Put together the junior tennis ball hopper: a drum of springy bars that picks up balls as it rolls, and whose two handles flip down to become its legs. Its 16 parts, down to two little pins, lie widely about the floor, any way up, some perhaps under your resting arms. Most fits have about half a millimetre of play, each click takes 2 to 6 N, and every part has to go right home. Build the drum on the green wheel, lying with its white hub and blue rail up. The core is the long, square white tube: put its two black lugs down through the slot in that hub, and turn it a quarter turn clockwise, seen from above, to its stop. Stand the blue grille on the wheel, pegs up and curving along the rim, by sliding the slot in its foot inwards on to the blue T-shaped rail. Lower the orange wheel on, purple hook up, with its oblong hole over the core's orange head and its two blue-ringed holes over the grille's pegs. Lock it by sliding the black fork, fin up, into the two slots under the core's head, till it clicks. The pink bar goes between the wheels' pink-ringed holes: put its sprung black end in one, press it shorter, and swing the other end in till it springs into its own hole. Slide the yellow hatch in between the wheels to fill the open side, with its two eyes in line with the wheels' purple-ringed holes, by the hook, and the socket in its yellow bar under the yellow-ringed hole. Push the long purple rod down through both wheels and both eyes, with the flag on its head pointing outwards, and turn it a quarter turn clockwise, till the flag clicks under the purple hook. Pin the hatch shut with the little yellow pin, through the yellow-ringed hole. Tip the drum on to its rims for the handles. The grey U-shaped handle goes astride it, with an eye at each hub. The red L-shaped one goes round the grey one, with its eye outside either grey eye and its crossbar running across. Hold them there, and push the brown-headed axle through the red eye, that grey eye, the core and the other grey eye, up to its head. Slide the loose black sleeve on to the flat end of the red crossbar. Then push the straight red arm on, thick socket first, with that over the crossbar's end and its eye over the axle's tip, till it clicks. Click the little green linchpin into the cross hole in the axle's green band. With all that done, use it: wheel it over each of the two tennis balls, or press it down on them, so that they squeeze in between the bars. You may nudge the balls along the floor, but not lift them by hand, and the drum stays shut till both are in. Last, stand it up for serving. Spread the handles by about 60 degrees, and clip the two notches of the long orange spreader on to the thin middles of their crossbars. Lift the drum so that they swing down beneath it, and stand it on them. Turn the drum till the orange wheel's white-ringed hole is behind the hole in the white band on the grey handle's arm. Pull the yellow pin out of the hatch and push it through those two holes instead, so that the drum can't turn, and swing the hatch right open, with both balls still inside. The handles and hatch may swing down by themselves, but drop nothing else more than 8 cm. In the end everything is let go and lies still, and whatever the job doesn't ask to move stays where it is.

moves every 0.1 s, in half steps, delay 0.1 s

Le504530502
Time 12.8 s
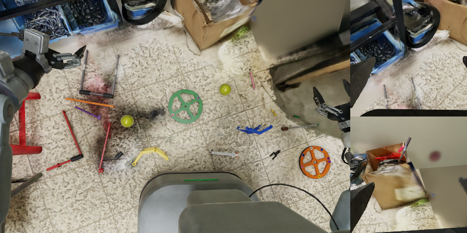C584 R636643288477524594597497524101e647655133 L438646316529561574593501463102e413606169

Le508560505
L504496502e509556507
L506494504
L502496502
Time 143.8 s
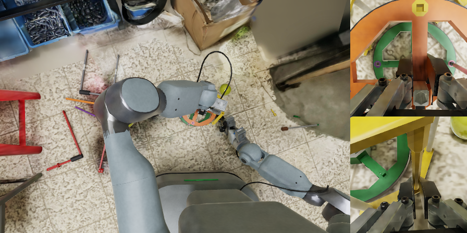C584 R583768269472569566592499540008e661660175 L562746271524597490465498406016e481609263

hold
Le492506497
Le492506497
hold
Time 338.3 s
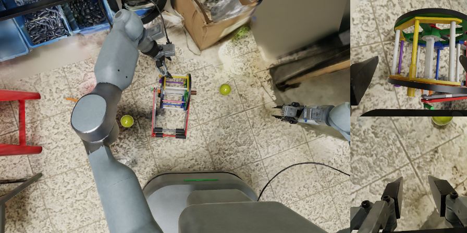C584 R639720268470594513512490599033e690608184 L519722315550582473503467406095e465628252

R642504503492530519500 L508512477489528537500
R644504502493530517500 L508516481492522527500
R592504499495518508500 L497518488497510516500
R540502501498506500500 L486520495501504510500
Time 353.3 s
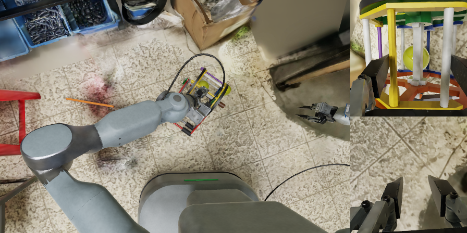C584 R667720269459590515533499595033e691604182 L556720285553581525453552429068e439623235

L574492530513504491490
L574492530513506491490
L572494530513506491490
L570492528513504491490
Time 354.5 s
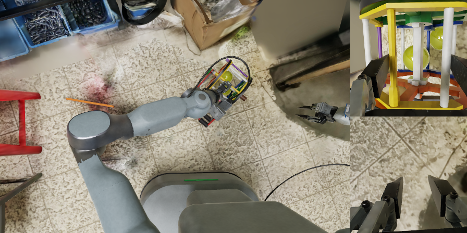C584 R667720269459590515533499595033e691604182 L582722294561572533454566441068e456634243

L529486510504502494490
L527488510504502496490
L525486512504500496490
L519484510504500496490
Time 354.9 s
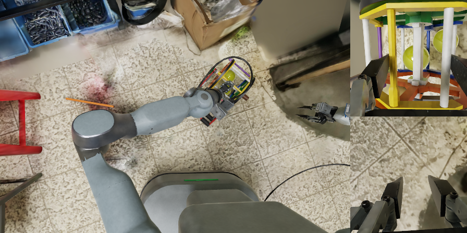C584 R667720269459590515533499595033e691604182 L585722295562571533454567442068e458635244

L513486507
L511486507
L511486507
L511486507
L511486507
L510488505
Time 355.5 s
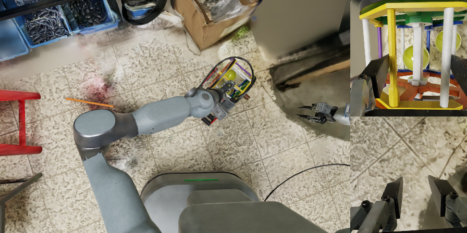C584 R667720269459590515533499595033e691604182 L586721296562571534454568442068e458636244

L508492505
L504494502
L502496502
L502496502
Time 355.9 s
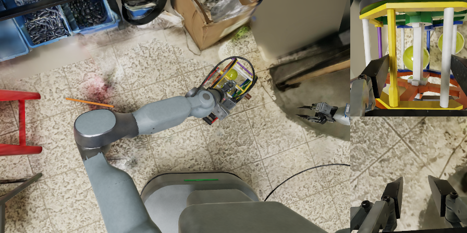C584 R667720269459590515533499595033e691604182 L587720296563570534455569443068e459636244

hold
hold
hold
hold
L500518502
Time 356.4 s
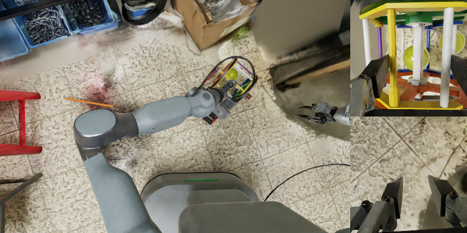C584 R667720269459590515533499595033e691604182 L587720296563570534455569443068e459636244

L498536502
L494552500
L490558495
L493550493
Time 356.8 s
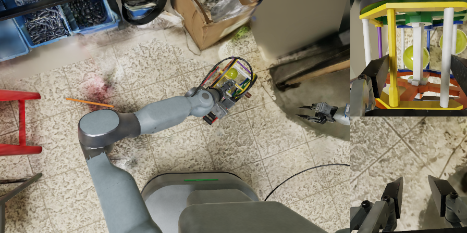C584 R667720269459590515533499595033e691604182 L588725298564569535456570444068e460638244

L493540493
L495534494
L495534492
L495526492
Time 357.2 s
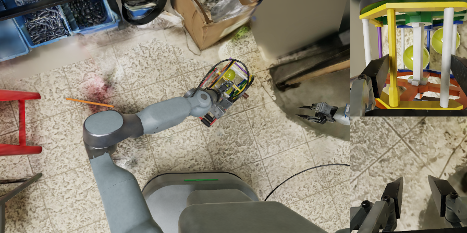C584 R667720269459590515533499595033e691604182 L587731298563569535456570444068e462640243

L495524492
L495526494
L495528492
L493530489
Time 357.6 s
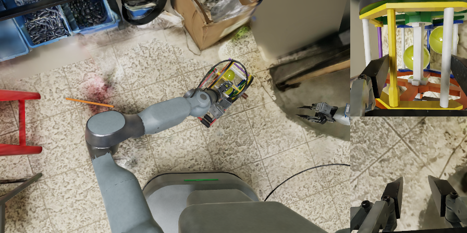C584 R667720269459590515533499595033e691604182 L588733298564568535456570444068e463642243

L491532489
L491532489
L491526489e501514490
L493518489e499512490
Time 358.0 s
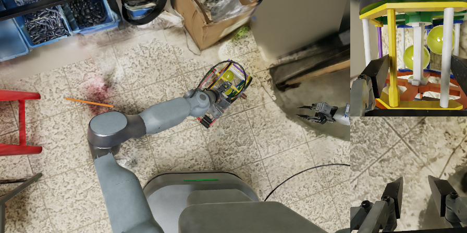C584 R667720269459590515533499595033e691604182 L588736298564569535456570444068e464643242

L493514491
L493512493
L493512493
L493512493
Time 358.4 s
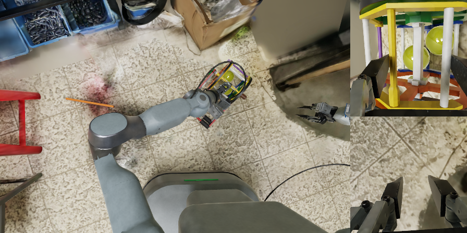C584 R667720269459590515533499595033e691604182 L588736298564569535455570444068e464644242

L493510493
L494506496
L496506496
L500504498
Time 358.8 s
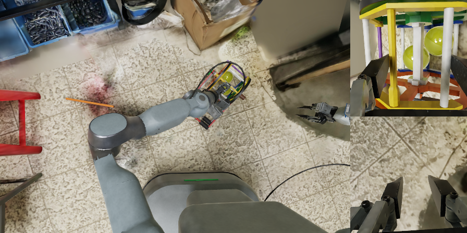C584 R667720269459590515533499595033e691604182 L587738297563569535455569443068e464644241

hold
hold
hold
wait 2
L509496511494500505490
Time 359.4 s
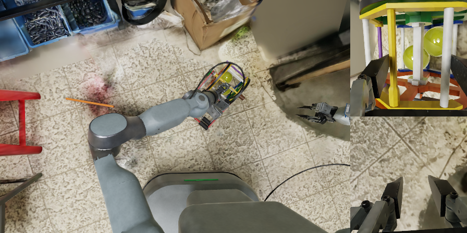C584 R667720269459590515533499595033e691604182 L587738297563570534455569443068e465644242

L514494521485500511490
L520488532483500515490
L517490534485500515490
L512492525491500509490
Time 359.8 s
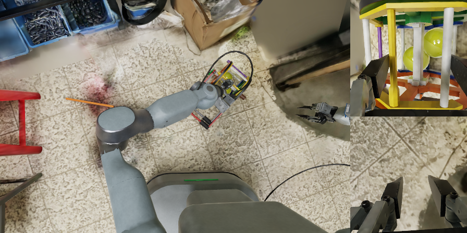C584 R667720269459590515533499595033e691604182 L590737300557578526449558436068e471641246

L508494523491500507490
L508494523491498509490
L508494523491498509490
L507496519494498505490
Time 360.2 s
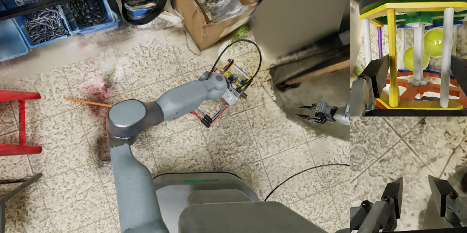C584 R667720269459590515533499595033e691604182 L593737303552583520446550433068e478639251

L505496518494500505490
L505496518494500505490
L505496518494498505490
L503496514496498506490
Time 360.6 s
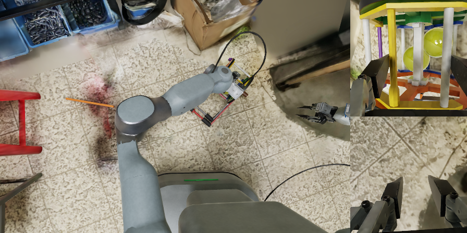C584 R667720269459590515533499595033e691604182 L595736305548586515444544430068e484637253

L499496510498500502529
L497498508500500500529e500506496
L495500508500498500525
L490510497498498502508
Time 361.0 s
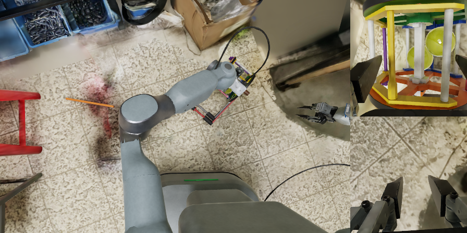C584 R667720269459590515533499595033e691604182 L596734307548586515444544430092e486637254

L489512493
L490508497
L494504500
L496502500
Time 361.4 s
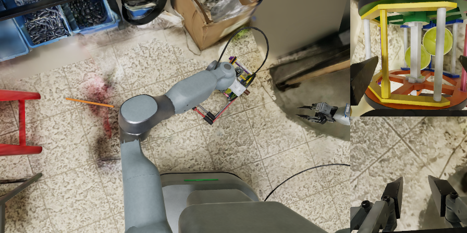C584 R667720269459590515533499595033e691604182 L595735307548587515444543430096e486637253

hold
hold
hold
hold
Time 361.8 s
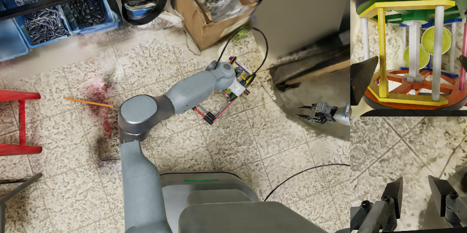C584 R667720269459590515533499595033e691604182 L595735307547587515444543429096e484637253

L494486498
L486474495
L482462497
L482456497
L462466493510508505460
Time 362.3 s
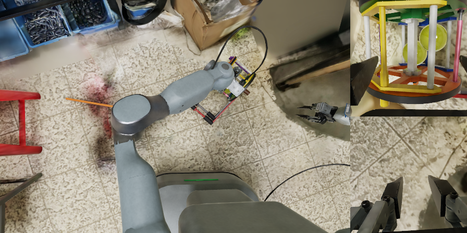C584 R667720269459590515533499595033e691604182 L591730306547587515444542429096e479634253

L445478490517514509460
L415502483529524516460
L397514480538532523479
R464484525502524502494 L388522473540534525491e420476473
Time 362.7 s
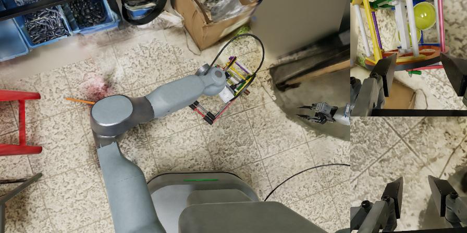C584 R667720269459590515533499595033e691603182 L572729305539588527428547449047e466629251

R430466551504548506494 L394520471538536523500e422480468
R406464545505546508500 L392524469530540523500
R405474534505544506500 L390526469526544524500
R397496514505542508500 L385522479526544526500
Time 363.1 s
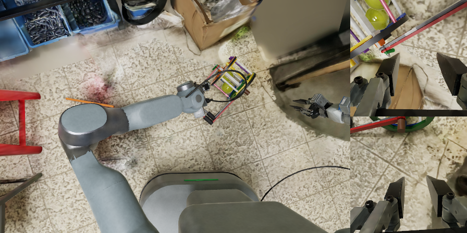C584 R655715279463588532562498578029e691600181 L552733301534586539412543480046e452623246

R386512499509540513500 L384524475526544526500
R385534477507536511500 L384524477520546526500
R386546467505530508500 L382528474512546529500e449466464
R385552461503526508500 L381524484512546529500e455468464
